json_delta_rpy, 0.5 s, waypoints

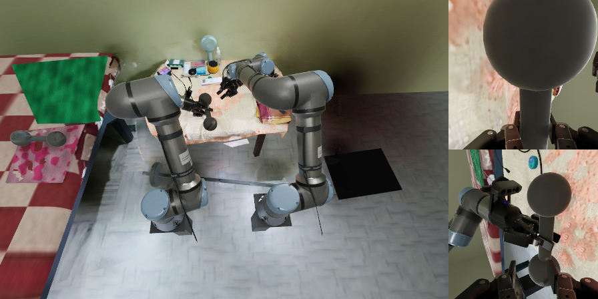R 631 -26 616, -41 79 -45, 6 -46 -88, 44. L 592 43 519, -8 -90 -43, 7 -44 90, 36. Camera -199 -15 1469, 48 -2 -88, -5 -100 -1

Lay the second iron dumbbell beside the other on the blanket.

{"right": {"position": {"x": 0.1, "y": -0.1, "z": 0.1}, "grip": 0.51}, "left": {"position": {"x": -0.8, "y": 1.1, "z": 0.4}, "rotation": {"roll": 0.4, "pitch": 0.0, "yaw": 0.0}, "grip": 0.00}}
